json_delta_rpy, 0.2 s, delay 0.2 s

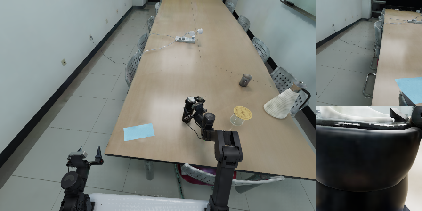R 580 -231 129, 87 48 -6, 48 -88 -3, 66. L 241 320 160, 100 8 -3, 8 -100 3, 87. Camera -61 -41 860, 66 2 -75, 4 -100 1

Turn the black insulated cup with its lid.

{"right": {"position": {"x": 0.7, "y": -0.1, "z": -4.5}, "rotation": {"roll": 0.3, "pitch": -0.2, "yaw": 0.1}, "grip": 0.29}}
